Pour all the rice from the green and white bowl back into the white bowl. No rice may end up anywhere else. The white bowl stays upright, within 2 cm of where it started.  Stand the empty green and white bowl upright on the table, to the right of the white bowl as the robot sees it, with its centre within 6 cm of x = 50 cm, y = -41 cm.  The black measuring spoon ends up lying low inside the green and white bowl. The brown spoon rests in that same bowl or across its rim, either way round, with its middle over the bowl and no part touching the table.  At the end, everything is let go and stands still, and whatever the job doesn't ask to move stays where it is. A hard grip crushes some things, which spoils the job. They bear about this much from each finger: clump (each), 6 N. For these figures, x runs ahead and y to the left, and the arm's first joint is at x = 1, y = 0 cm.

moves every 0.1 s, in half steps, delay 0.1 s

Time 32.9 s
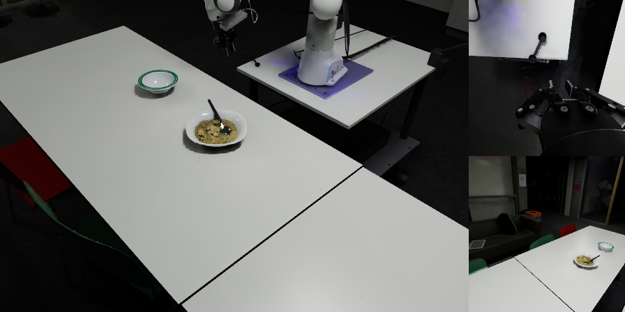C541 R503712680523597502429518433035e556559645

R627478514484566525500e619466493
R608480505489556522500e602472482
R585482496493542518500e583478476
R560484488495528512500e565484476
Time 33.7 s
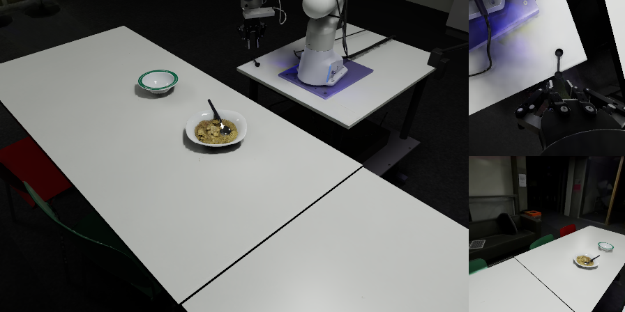C541 R525710687506599485405501470035e574554647

R510496482
R510496482
R507494485
R505494491
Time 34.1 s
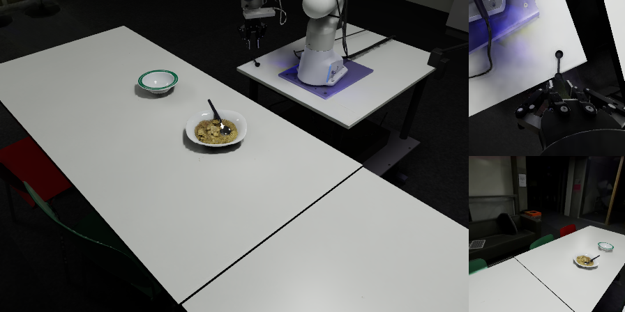C541 R526710685506599485405501470035e575554647

R504496495
hold
hold
hold
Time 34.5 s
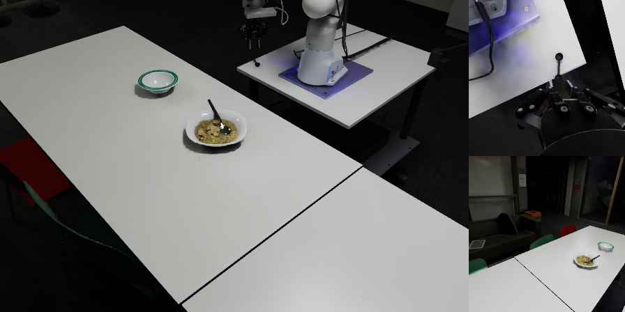C541 R527709684505599485404500470035e577553645

hold
hold
hold
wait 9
R497500503
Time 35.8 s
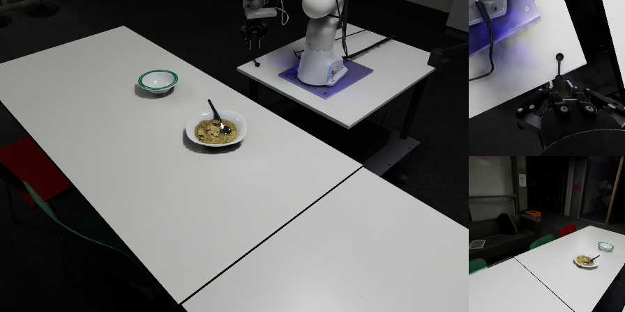C541 R527709684505599485405500470035e577553645

R496498502
hold
hold
hold
